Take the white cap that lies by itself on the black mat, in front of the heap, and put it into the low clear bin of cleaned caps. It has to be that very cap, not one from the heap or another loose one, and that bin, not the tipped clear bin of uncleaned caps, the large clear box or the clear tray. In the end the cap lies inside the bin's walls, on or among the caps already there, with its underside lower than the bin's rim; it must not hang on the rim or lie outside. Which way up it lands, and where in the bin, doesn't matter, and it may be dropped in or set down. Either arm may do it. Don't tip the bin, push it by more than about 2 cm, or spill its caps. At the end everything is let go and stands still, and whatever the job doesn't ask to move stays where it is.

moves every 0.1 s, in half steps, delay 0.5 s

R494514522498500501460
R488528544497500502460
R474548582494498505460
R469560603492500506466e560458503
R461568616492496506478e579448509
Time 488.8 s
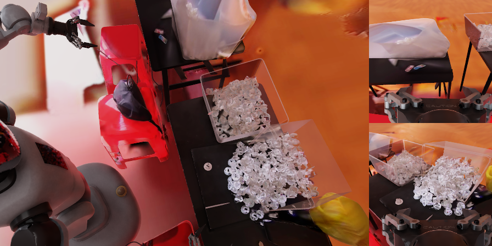C568 R531753259545555570583502445102e418718164 L413757448580556520523503403101e280718380

R461576611490496507489
R464576609490498507500
R467574609490498507500
R471578609490498507500
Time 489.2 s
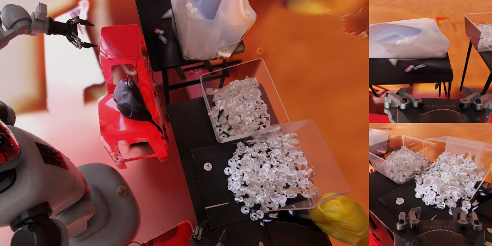C568 R530759269546557568582502443057e424717165 L413757448580556520523503403101e280718380

R477580607490498507500
R485576591490498507500
R496570575492500506500
R506552548
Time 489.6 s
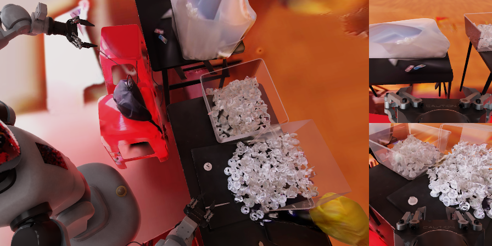C568 R524773291544563564582502442041e443708170 L413757448580556520523503403101e280718380

R507536527
R509518508
R503508500
hold
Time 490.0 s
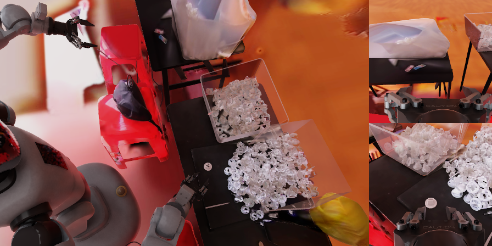C568 R521787312541568561582502443041e468702185 L413757448580556520523503403101e280718380

hold
hold
R507516510500500500492
R515528521499498498492
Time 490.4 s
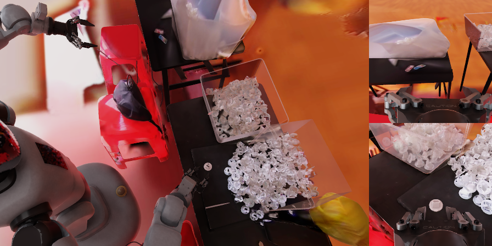C568 R522793317540570560582502443041e477701193 L413757448580556520523503403101e280718380

R519536526497498500494
R521538525
R516528518
R511518512
R505508506500500500466
R501502504500500500466
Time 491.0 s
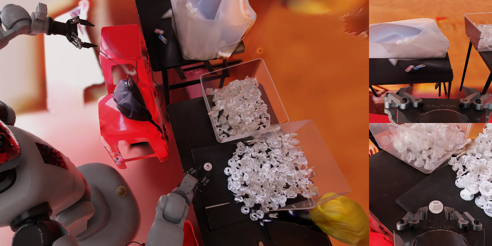C568 R524796320540570560582501443035e479701197 L413757448580556520523503403101e280718380

R498500501500500500476
R498498501500500500485
R501498502500500500485
R500498503500500500485
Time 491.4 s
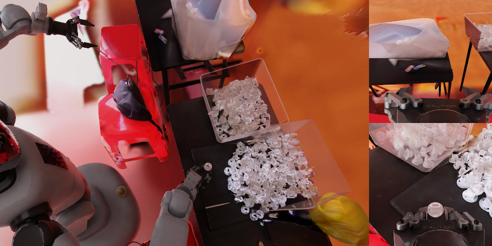C568 R526801323540570559582501443029e483702202 L413757448580556520523503403101e280718380

hold
hold
hold
hold
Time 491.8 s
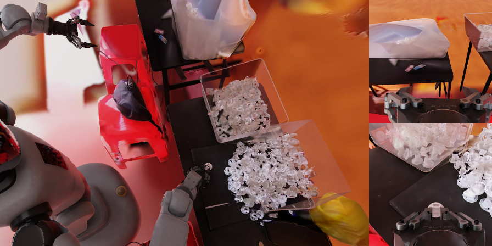C568 R526801323540570559582501443016e483702202 L413757448580556520523503403101e280718380

R500478500
R500456500
R505410506
R506382511
R515364526505500496490
R519368533505500496490
R529380553505500496490
R540390570505500496490
R554420589
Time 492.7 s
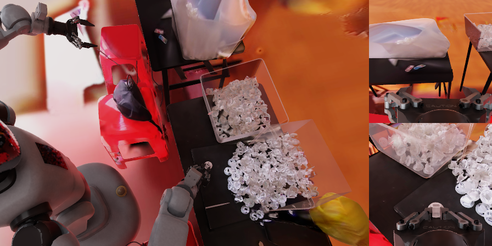C568 R526791323539571558582501443016e482699200 L413757448580556520523503403101e280718380

R565444601e544450599
R567480607502500496490e545456614
R574498607504502495490
R571526602
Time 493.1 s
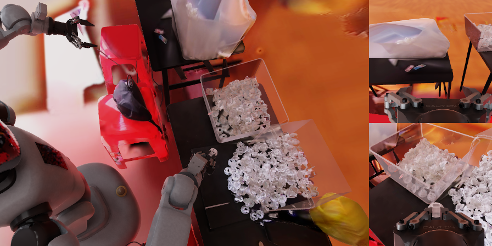C568 R530767332540570560582502443016e482693202 L413757448580556520523503403101e280718380

R566538603
R565548601502502499490
R565554598
R559554583
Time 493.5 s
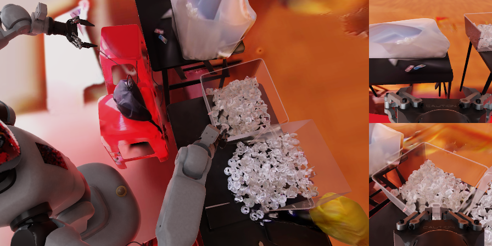C568 R540757353540568562583502444016e490686222 L413757448580556520523503403101e280718380

R555548571
R543534548
R530524527
R518510511e497498520
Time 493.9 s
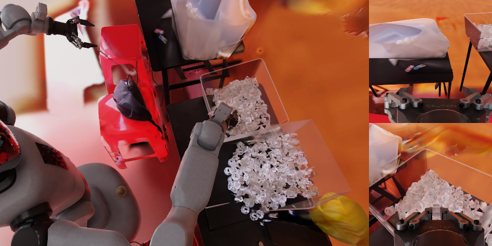C568 R552765375541567562583502444016e496689245 L413757448580556520523503403101e280718380

R510502503e499492508
R506498498
R506494498
R504498499
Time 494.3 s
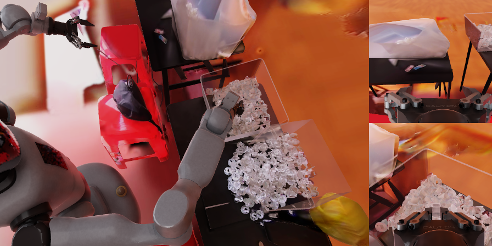C568 R559774388541567562582502443016e496695262 L413757448580556520523503403101e280718380

R504498499
hold
hold
hold
